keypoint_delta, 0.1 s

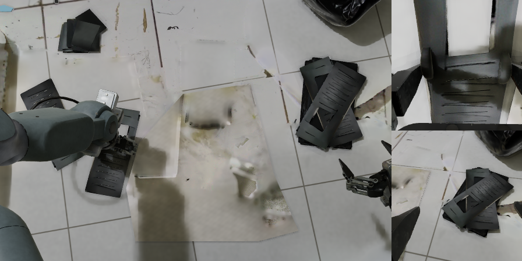R 356 1112 196, -31 58 75, 92 -1 39, 101. L -210 1326 240, 0 100 1, 97 0 -23, 88. Camera 1331, 0 98 21, 100 0 0

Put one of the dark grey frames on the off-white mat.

L500498498489500502513500496
